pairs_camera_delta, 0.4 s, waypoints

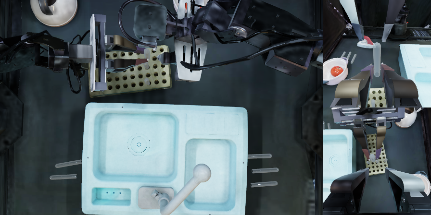R 0 -118 621, -51 1 86, 6 -100 4, 31. L -39 -108 666, 93 -1 36, 3 100 -4, 8. Camera 875, 0 -4 -100

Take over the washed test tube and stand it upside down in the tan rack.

R: position x=-23 y=+2 z=-1 rotation rx=+0.5 ry=-0.6 rz=+0.0 grip=-6 | L: position x=+3 y=-7 z=-2 rotation rx=-0.1 ry=+0.4 rz=-0.9 grip=-8
